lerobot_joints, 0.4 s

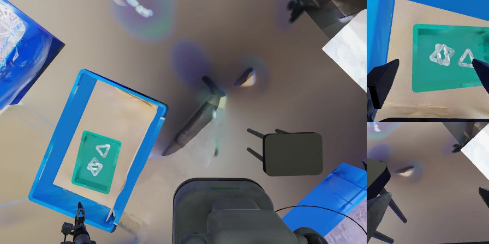R joints -126 39 109 92 42 -22 -75, 295 -584 542, 73 38 -57, 46 -89 0, 101. L joints -7 52 91 -91 -127 18 3, -28 777 336, 35 39 -85, 92 -30 25, 85. Camera 548 275 1615, -10 -3 -99, 0 -100 3
{"right_j1.pos": -126.4, "right_j2.pos": 39.2, "right_j3.pos": 109.2, "right_j4.pos": 91.8, "right_j5.pos": 41.6, "right_j6.pos": -22.3, "right_j7.pos": -74.6, "right_grip.pos": 100, "left_j1.pos": -7.3, "left_j2.pos": 51.6, "left_j3.pos": 91.0, "left_j4.pos": -91.4, "left_j5.pos": -126.8, "left_j6.pos": 17.6, "left_j7.pos": 3.3, "left_grip.pos": 84}

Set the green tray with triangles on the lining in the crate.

{"done": true}
